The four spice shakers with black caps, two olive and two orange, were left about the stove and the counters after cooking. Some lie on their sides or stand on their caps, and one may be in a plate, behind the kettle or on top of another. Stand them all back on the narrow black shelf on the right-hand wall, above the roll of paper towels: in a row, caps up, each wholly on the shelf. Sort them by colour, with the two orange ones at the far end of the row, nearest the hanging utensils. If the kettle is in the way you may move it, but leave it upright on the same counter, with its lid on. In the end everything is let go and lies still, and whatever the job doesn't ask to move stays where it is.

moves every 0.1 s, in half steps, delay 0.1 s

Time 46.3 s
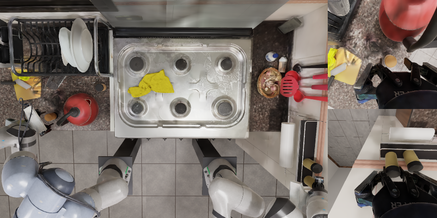C596 R661748141549587497500503600043e552719055 L339828203523596514550501413072e401682158

R496520506508502496490 L490542505
R496520506508502496490 L490542505
R496518504508500496490 L490538505
R494516504508500496490 L488538505
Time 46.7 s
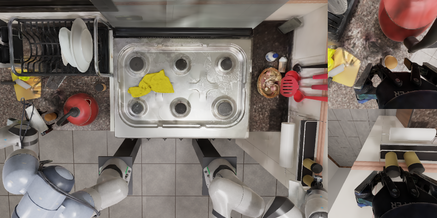C596 R661750141549587497500504600043e552719055 L339830203523596514550501413072e401683159

R494516504508500496490 L488538507
R494512506510500495490 L488534507
R494508506510502493490 L488530507
R494506504510502493490e476524497 L486528507
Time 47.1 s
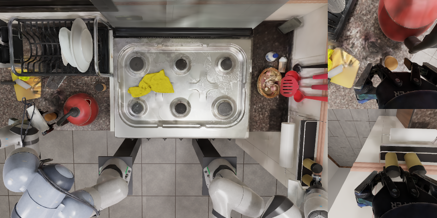C596 R662752141549587497500504600043e551719055 L340832203523596514550501413072e400684160

R494504504510502495490 L486526507
R492504504510500495490 L486524507
R492502504508500496490 L486524507
R492502504508500496515 L486524505498502500460
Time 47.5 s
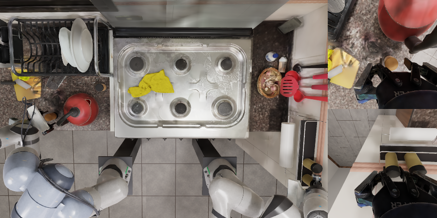C596 R662752141550586498500503600043e550720055 L340832203522596514550501413072e400684161

R492502504506500498515 L488520505498502500460
R494500502504500498515 L492512502498500500460
R496500502502500500509 L496504502498500500460
L500496500500500500460
